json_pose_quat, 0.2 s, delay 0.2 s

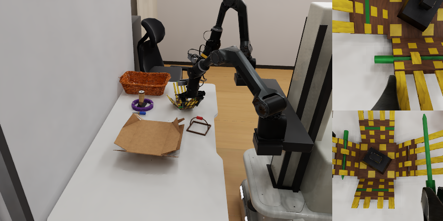R 280 -310 140, 48 20 -86, 39 -92 1, 8. L 286 -139 53, 9 -24 -97, -93 -37 0, 71. Camera 276 1183 758, 9 -87 -49, -99 -11 0
{"right": {"position": [0.280, -0.310, 0.140], "rotation": [0.050, -0.945, -0.191, -0.262], "gripper": 0.008}, "left": {"position": [0.286, -0.139, 0.053], "rotation": [0.073, 0.821, -0.557, 0.106], "gripper": 0.071}}

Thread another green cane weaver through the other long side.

{"right": {"position": [0.276, -0.311, 0.105], "rotation": [0.048, -0.947, -0.187, -0.258], "gripper": 0.000}, "left": {"position": [0.291, -0.136, 0.053], "gripper": 0.030}}
